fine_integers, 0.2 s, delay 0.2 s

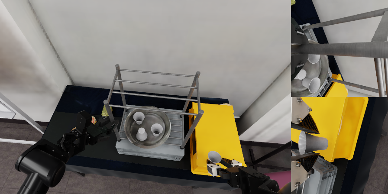R 405 -310 191, 50 14 -86, -26 97 1, 52. L 493 192 349, 74 -47 -47, -53 -85 0, 18. Camera 152 3 1051, 57 7 -82, 12 -99 0
40506,-31027,19083,-3324,25818,1020,5157,49298,19200,34889,23766,-6876,14227,1802

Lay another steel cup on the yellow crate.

42366,-30569,18470,-3716,28246,582,1017,49282,19193,34887,23751,-6895,14215,0
